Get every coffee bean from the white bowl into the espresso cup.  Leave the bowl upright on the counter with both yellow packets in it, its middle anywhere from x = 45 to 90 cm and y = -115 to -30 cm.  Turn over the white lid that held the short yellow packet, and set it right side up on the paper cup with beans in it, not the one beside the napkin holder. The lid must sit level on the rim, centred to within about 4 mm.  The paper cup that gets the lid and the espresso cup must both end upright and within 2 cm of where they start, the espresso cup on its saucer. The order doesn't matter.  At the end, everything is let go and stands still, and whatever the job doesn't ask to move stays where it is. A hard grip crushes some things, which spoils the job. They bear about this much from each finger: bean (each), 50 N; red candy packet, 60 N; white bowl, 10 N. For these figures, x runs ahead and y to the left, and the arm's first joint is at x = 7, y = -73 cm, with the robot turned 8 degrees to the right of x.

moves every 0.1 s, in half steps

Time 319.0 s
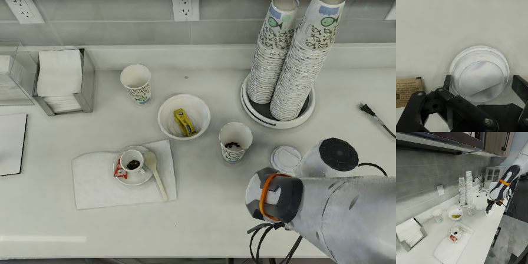C563 R558722307501600500400501500088e538566239

R503508503
hold
hold
R499494502
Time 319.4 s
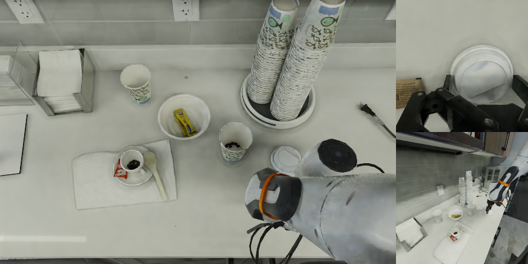C563 R559723307502600500400502500088e538567240

R498496499
R498496499
R498496496
R498496496
R498496496
R498496496
R498496496
R498496496
R498496496
R498496496
R498496496
R498496496
R498498496
R498498496
R498500496
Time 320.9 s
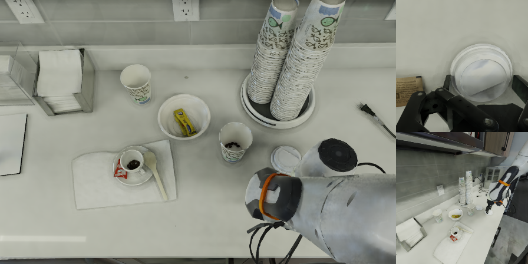C563 R559723307502600501400502500088e538567240

R498500496
R500500497500500500460
R498500499500500500460
R500500500500500500460
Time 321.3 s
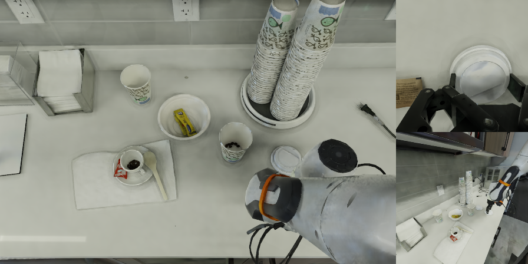C563 R558723307502600500400502500075e538567240

R500500500500500500460
R500500500500500500460
R500500500500500500460
R500500500500500500460
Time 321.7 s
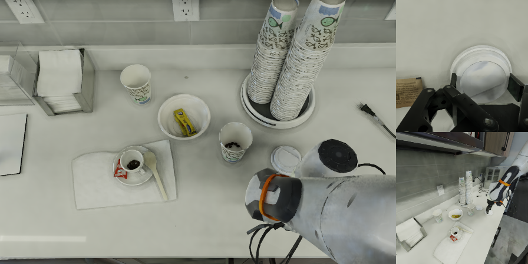C563 R558723307502600500400502500074e538566239

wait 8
R499470502
R497440503
R495396506
R495360506
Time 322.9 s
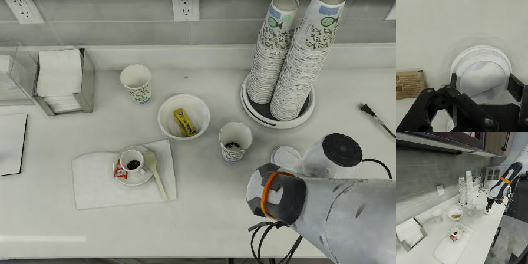C563 R557715308500600501400500500074e537563234

R494338508
R491330511
R477368527
R463410547498504496490
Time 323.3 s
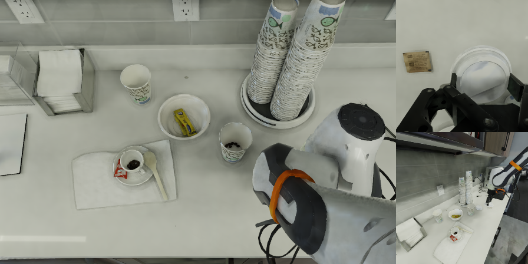C563 R554692310499600502400499499074e535556218

R454448563497504495490
R469480555495504493490
R467498564495504493490
R466508574495504493490
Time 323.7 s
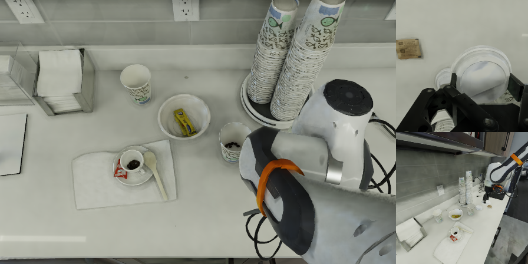C563 R547686316499600502400499498074e534556216

R457512587495504493490
R465516578495504493490
R461516583495504493490
R460516584495506493490
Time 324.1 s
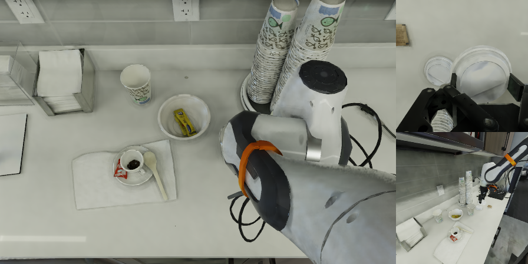C563 R539685325499600502400499498074e532558222

R455514593497506495490
R465514581497506495490
R461516583497504495490
R463518581495506493490
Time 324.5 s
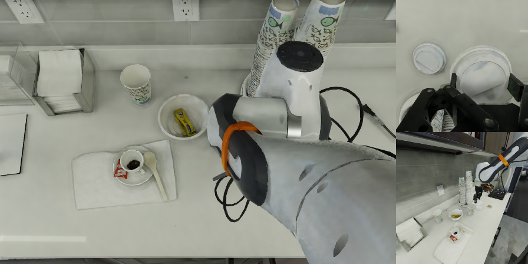C563 R532685334499600502400499498074e531560228

R461516580495506493490
R464518577497506495490
R477518564497504495490
R483520557497504495490
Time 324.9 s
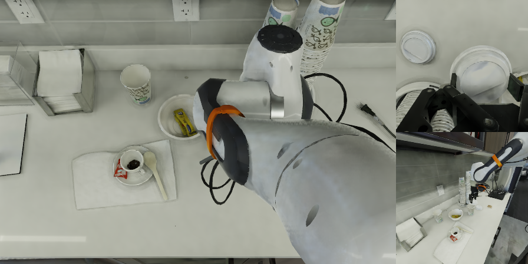C563 R526684341499600502400499498074e529563234

R490520549495506493490
R488518545497506495490
R489518541497506495490
R490518539498506493490
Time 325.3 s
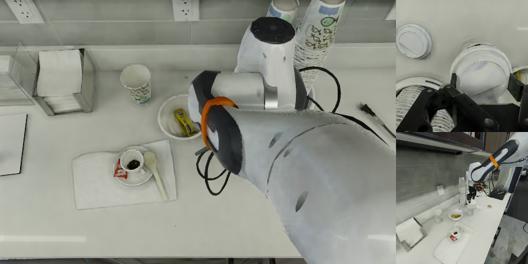C563 R524684345499600502400499498074e528564237

R492520538498506493490
R492520538498506493490
R494520535497504495490
R498520530495504493490
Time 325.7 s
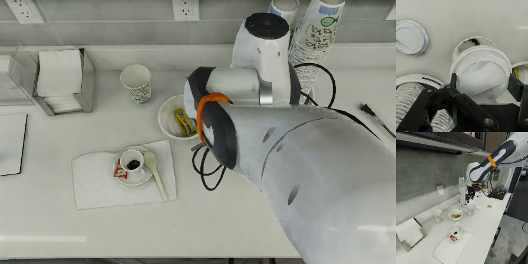C563 R522684347498600502400499498074e528565238

R502520525495506493490
R505520522498506493490
R506520521498506493490
R504520520498504493490
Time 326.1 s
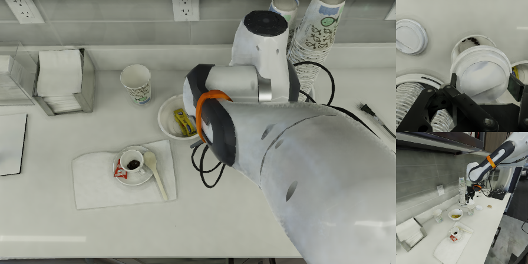C563 R521684348499600501400499498074e528566239

R504520520498504493490
R504518517498504493490
R504514514
R504508508
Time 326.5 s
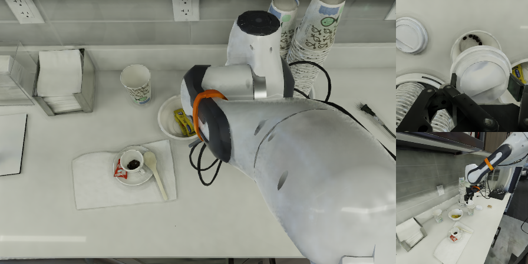C563 R521687350501600500400501500074e527568242

R505500504
R506496500
R505494497
R504494495
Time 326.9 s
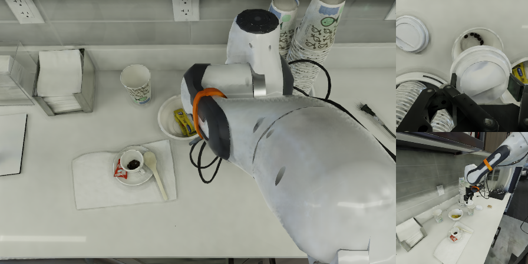C563 R522687351502600500400502501074e527569243

R501496493
R500496494
R498496493
R500496494
R500496494
R501496493
R501498493
R501498493
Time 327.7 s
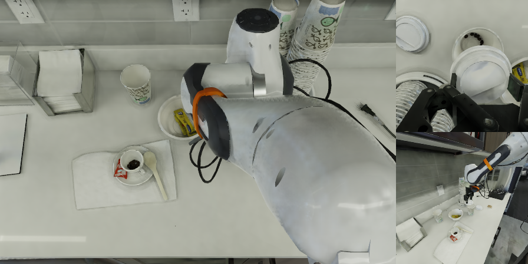C563 R522686351502600500400502501074e527568243

R500500494
R500502494
R500502497
hold
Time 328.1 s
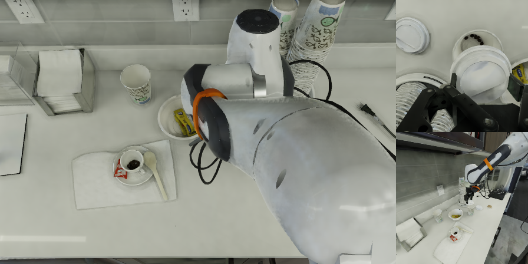C563 R522686350502600500400502501074e527568242

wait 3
R499508492
R500516482
R500516482
R501518483
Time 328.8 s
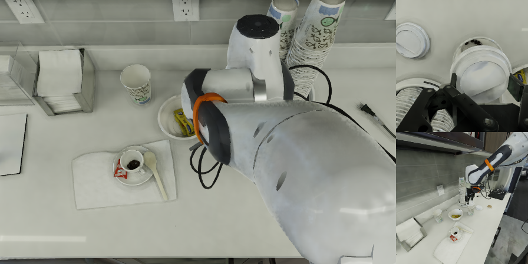C563 R522688347502600498400502501074e527568242

R500516487
R499516489
R499514492
R498516496
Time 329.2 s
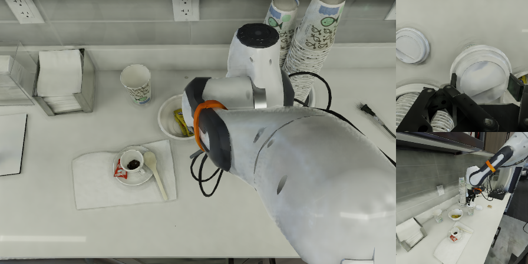C563 R522691344502600498400502501074e527567241

R499518502
R499520504
R499516507
R499512510
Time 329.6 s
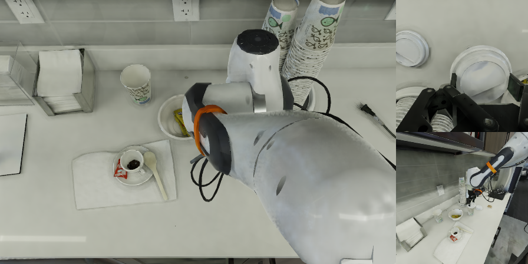C563 R522692343502600498400502501074e527567241

R498508512
R498506514
R498506512
R498506509
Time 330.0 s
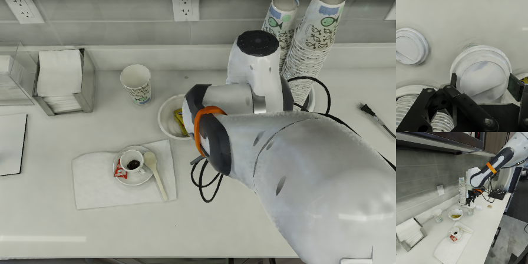C563 R522692344502600500400502501074e527567241

R498506506
R499506504
R499506504
R499504504
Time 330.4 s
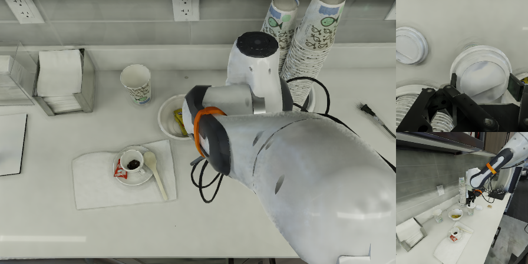C563 R522693344502600500400502500074e527567241

R500500503
R499498504
R499498504
R499498504
R499498504
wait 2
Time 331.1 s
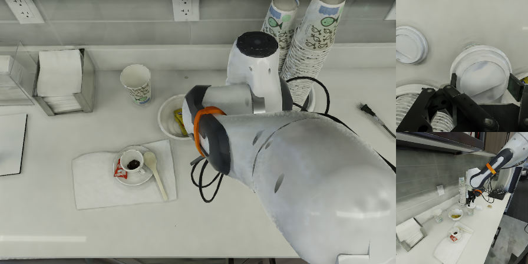C563 R522693345502600501400502500074e527568241

hold
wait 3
R500504497
R500506497
R498510496
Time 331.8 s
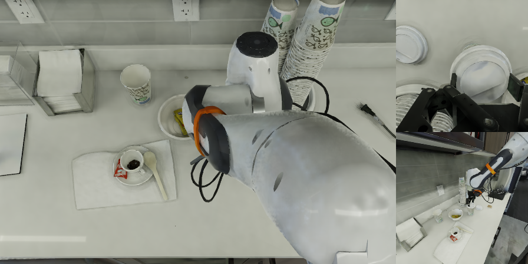C563 R522694345502600500400502500074e527568242

R498512496
R498510499
R498506499
hold
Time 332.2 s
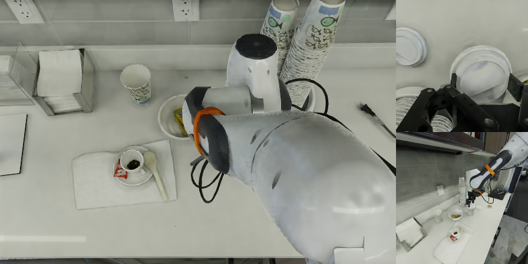C563 R522695344502600499400502500074e527568242

hold
hold
R499498502502500501515
R499498502502500501515
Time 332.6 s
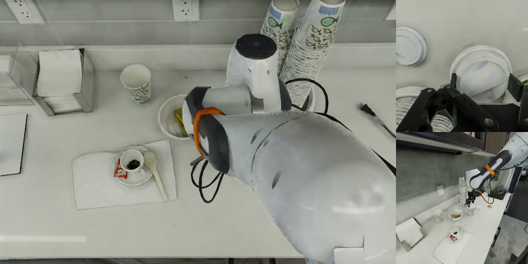C563 R522695345502600500400502500076e527568242

R498498499502500501515
R498498499502500501509
R498482499
R500464497
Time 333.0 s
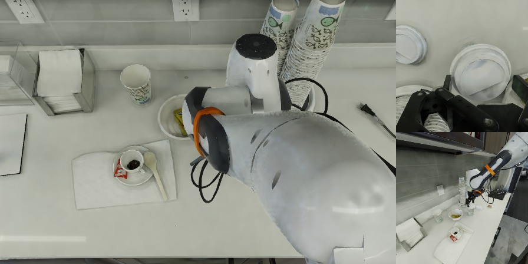C563 R522695345502600500400502500088e527568242

R500438487
R499416476
R500414460
R500420448
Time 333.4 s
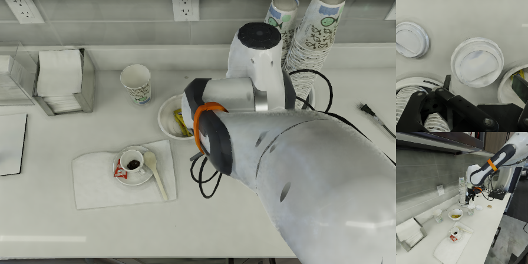C563 R522686346501600503400501500088e527566238

R502444449
R502468452494500500500
R504486459493500499500
R501494464493500499500
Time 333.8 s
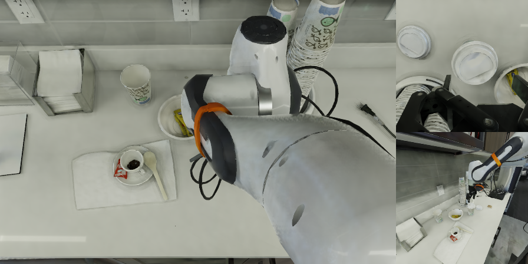C563 R522682344501600503400501500088e528563234

R503496469493500499500
R502494470493500499500
R502490476
R501490483
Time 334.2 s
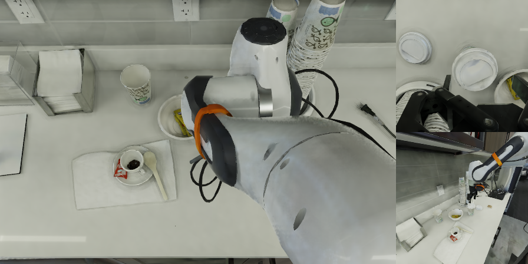C563 R522682341501600500400501500088e528563233

R502492491
R501496496
hold
R502504501
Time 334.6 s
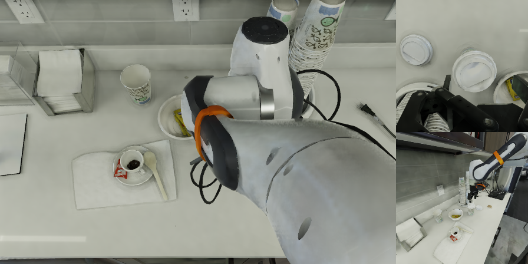C563 R522680339501600500400501500088e528562232

R502504504
R502502504
R500502506
R500502506
R500502506
R500502506
R500502506
R500502506
R500502506
R500502506
R500502506
R500502506
R500502506
R500502506
R499502504
R499500504
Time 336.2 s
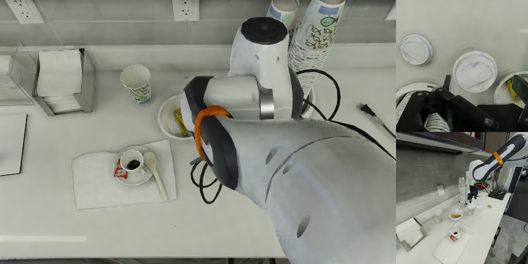C563 R522681340501600500400501500088e528562232

hold
hold
hold
hold
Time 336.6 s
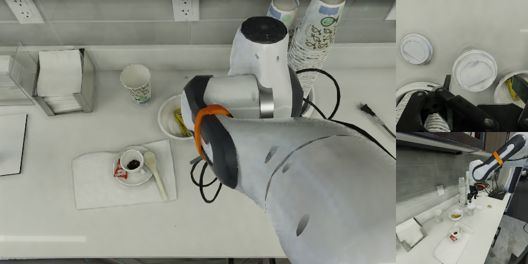C563 R522681340501600500400501500088e528562232

hold
hold
hold
hold
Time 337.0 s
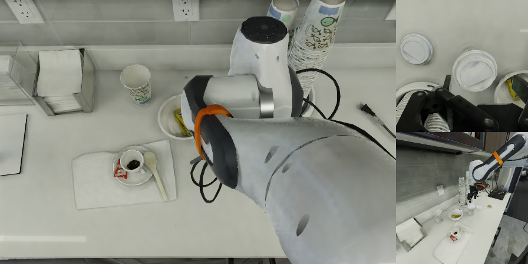C563 R522681340501600500400501500088e528562232

done
